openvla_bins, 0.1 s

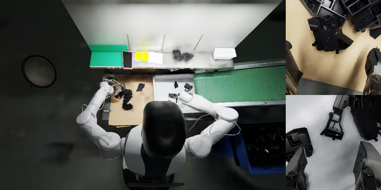R 389 18 1307, 19 -4 98, 86 48 -15, 70. L -234 -13 1349, 35 17 92, 29 92 -28, 94. Camera 1325, -1 -30 -95

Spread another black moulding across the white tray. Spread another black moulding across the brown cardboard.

128 130 136 128 132 141 138 130 128 132 128 128 128 199
